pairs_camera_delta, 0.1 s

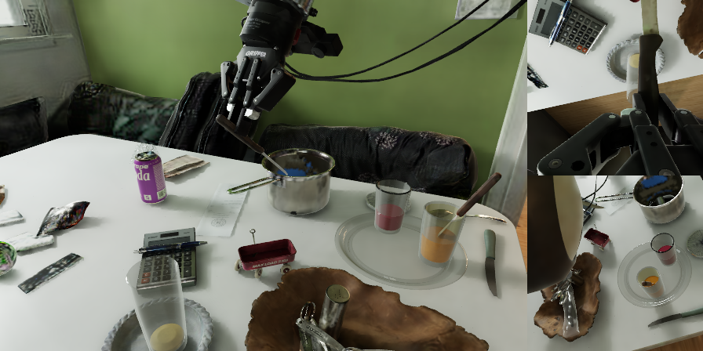R -36 -72 491, -33 94 10, 68 31 -67, 19. Camera 428, -3 -90 -43

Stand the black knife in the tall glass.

position x=-20 y=-15 z=-57 rotation rx=-7.0 ry=-3.0 rz=+5.6 grip=-19
